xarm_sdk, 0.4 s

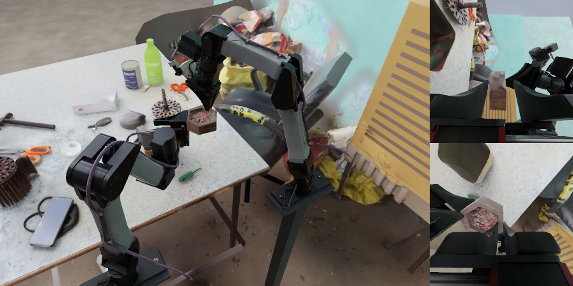R 314 -116 225, 23 14 -96, 48 -88 -1, 12. L 305 -25 203, 87 -48 2, -1 3 100, 62. Camera -426 276 829, 64 -36 -68, -49 -87 0
right.set_servo_cartesian([313.6, -116.0, 224.9, -179.2, -15.4, 28.7])
right.set_gripper_position(115)
left.set_servo_cartesian([305.1, -25.4, 202.6, 88.6, 1.0, 61.0])
left.set_gripper_position(610)

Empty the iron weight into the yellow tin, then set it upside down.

right.set_gripper_position(0)
left.set_servo_cartesian([313.0, -30.4, 193.3, 89.8, -0.6, 61.0])
left.set_gripper_position(606)
